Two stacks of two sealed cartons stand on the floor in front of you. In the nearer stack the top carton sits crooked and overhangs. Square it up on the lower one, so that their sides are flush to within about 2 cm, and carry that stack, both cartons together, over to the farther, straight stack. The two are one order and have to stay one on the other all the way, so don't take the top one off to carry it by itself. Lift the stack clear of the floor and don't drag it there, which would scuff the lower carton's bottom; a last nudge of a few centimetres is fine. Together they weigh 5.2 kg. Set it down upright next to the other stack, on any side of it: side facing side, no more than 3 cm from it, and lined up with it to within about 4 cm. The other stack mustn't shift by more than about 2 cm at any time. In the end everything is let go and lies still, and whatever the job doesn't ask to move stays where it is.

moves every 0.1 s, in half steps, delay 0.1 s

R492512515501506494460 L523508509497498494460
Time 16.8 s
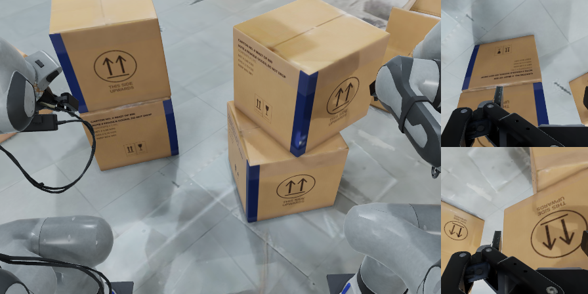C546 R605664455499586550400500499088e588625304 L388667450497588548400499496087e407624301

R482522530500514486460 L548518518493498487460
R485536543500516482460 L568524524492498485460
R495540544500516484460 L567522526494496485460
R502532534501512488460 L556518519495498487460
R506536535501510488460 L556520519495498487460
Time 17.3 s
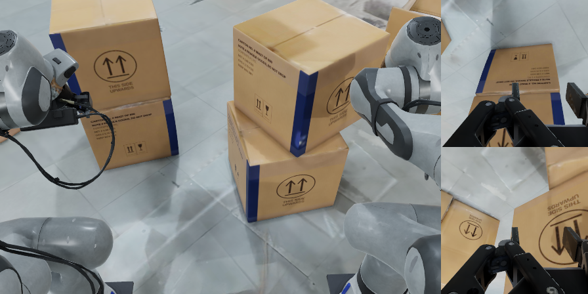C546 R602671462514586550401511509048e583618311 L401672454505590543401509493051e404619306

R514540536501510488460 L562522519494496485460
R522550539501510488468 L570524522493496487463
R524550539501508488478 L568522522493496487473
R530548538501508490488 L566522520493496487482
R536550536501506492500 L566522518493496487492
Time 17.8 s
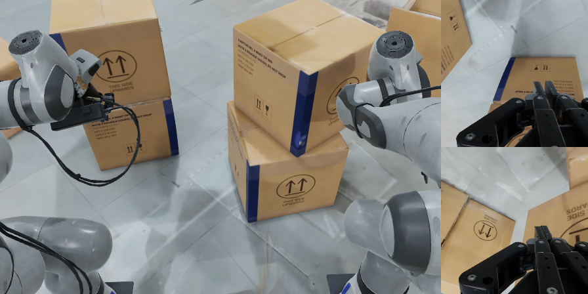C546 R606682471526583549404520517001e577610324 L417678458515591538403521489004e401613313

R538550539501504492500 L566522520495496489500
R540550535501502494500 L564522517495496489500
R540550535501502494500 L562522517495496489500
R542548535 L563520515495496489500
R542548535500500498500 L563520515495496489500
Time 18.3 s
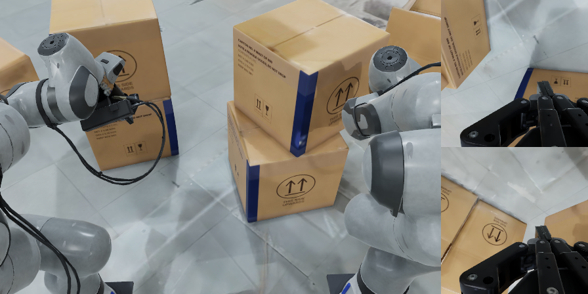C546 R617696481532582548405525520000e575601345 L435684462524591534406530484000e400607324

R544546533500498498500 L561520515497496492500
R544546535500496498500 L561520515497496492500
R544546535500496500500 L561520513497496492500
R544546535500494502500 L561520513495496491500
R544544535500492502500 L561520515497496492500
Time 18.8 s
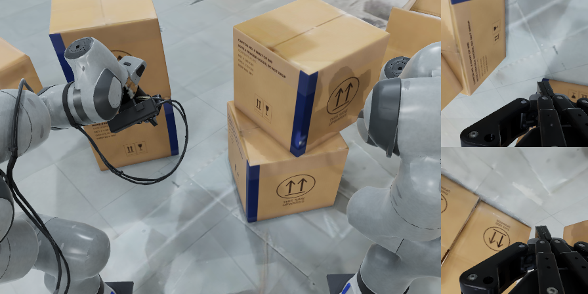C546 R628707488531582548405526517000e581598365 L449689465529590531409536480000e400602333

R544544535500492502500 L563520515497496492500
R544544535500492504500 L563522513497496492500
R544544539499490506500 L563522511497494494500
R544544541499488508500 L567522514497494494500
R544542541501488508500 L569522514497494494500
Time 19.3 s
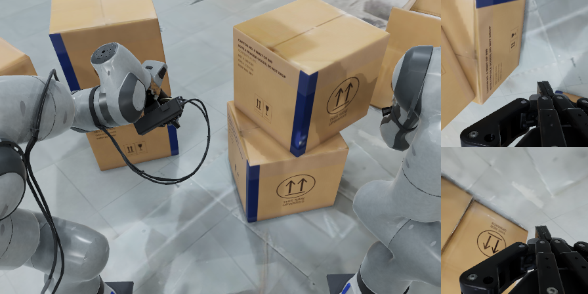C546 R640719496524583550403522510000e598599382 L464694468534589530413541474000e403599345

R539538543501484508500 L569524514499494492500
R535536542499482510500 L569524514499494492500
R533534544499482512500 L569524510499494494500
R525530545498480514500 L569522514499494494500
R519526546500478516500 L571520514499494494500
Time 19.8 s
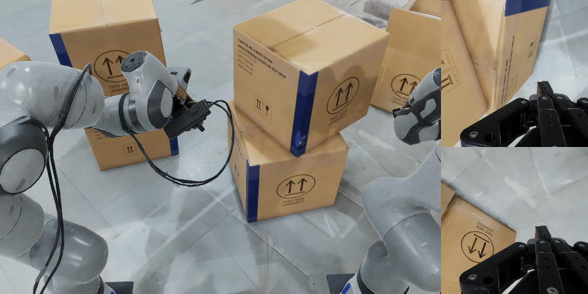C546 R649728507509585552401514495000e624608388 L482700471537588530417546469000e409597357

R515518542500478514500 L561520511499496494500
R509514543498476516500 L561520511498494496500
R495510548498474518500 L563520511498492496500
R498502538498482514500 L549516508
R494500534500480514500 L545516511500496498500
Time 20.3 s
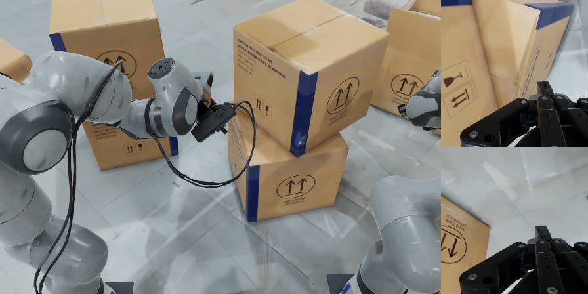C546 R652733518487585551403500475000e649625385 L498706473540587530421549464000e416598369

R475496539500472518500 L549516512500494496500
R468486553499468524500 L567520510500494496500
R472486551499468524500 L561524513502494496500
R452476547499468522500 L551516512502494498500
R446470548499470522500 L549514508502494498500
